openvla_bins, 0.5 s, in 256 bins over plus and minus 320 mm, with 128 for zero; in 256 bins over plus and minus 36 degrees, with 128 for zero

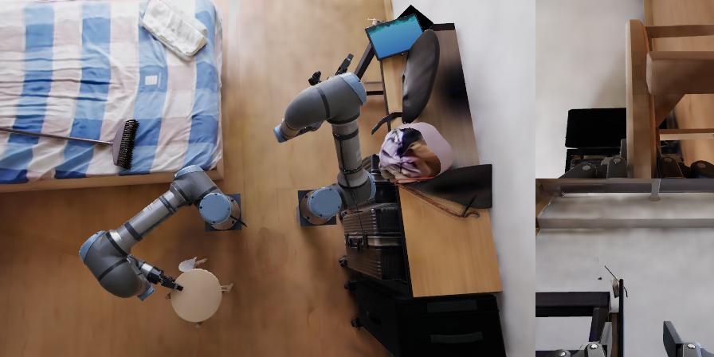R 342 -499 1374, 52 -84 14, -1 -17 -99, 48. L -434 546 1632, 91 41 -7, 0 16 99, 19. Camera 2006, 0 -17 -99

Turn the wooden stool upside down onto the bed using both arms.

128 128 128 128 128 128 140 122 121 106 149 94 150 0
